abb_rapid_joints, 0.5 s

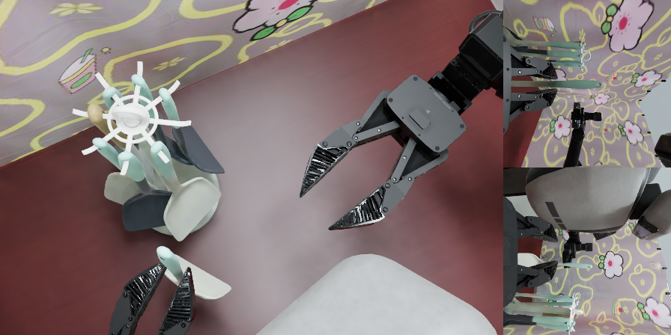R joints 10 -52 -4 -129 -53 12 78, 233 -90 385, -28 96 0, 96 28 0, 41. L joints 64 14 8 -151 18 -11 -42, 237 76 351, 63 -77 11, -77 -64 2, 19. Camera 175 15 1017, 19 -9 -98, -42 -91 0
T_ROB_R: MoveAbsJ [10.1,-52.1,-3.6,-129.3,-53.3,11.9,78.5], vmax, fine, tool0;
T_ROB_R: g_MoveTo 40.5;
T_ROB_L: MoveAbsJ [63.7,14.1,8.3,-150.5,18.1,-10.6,-42.5], vmax, fine, tool0;
T_ROB_L: g_MoveTo 18.8;

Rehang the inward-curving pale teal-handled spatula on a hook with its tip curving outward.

T_ROB_R: g_MoveTo 41.3;
T_ROB_L: MoveAbsJ [42.2,16.4,-6.1,-143.5,15.0,-0.2,-56.5], vmax, fine, tool0;
T_ROB_L: g_MoveTo 0.0;
